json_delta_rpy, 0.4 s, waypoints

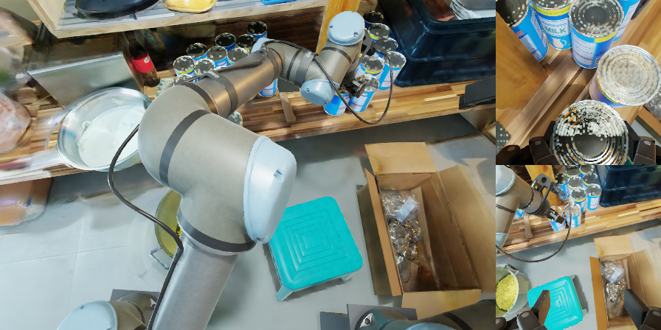R 376 -359 415, 45 1 -89, -2 -100 -2, 87. L 702 -246 95, 30 -27 -92, -66 -75 0, 75. Camera 80 -4 763, 45 6 -89, 6 -100 -4

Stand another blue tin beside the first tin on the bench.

{"left": {"position": {"x": 0.1, "y": -2.0, "z": -10.0}, "rotation": {"roll": -0.3, "pitch": -0.3, "yaw": 0.5}, "grip": 1.00}}
